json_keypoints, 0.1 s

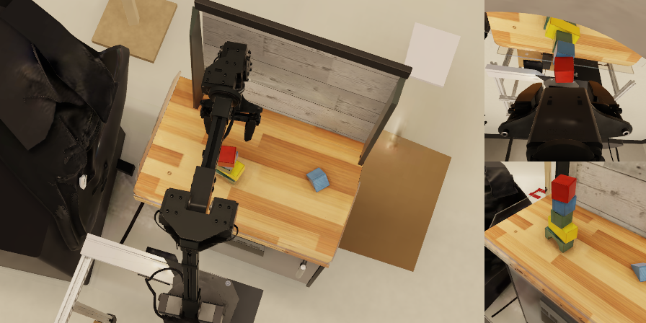R 293 32 195, -47 -9 -88, 18 -98 1, 52. Camera -69 -110 1442, 25 8 -97, 31 -95 0
{"arm": {"points": [350.3, 42.9, 300.3, 286.9, 67.0, 195.0, 299.9, -3.4, 195.5]}}

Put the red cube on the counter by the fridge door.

{"arm": {"points": [348.8, 44.5, 296.8, 284.3, 68.4, 192.1, 297.6, -2.0, 192.4]}}
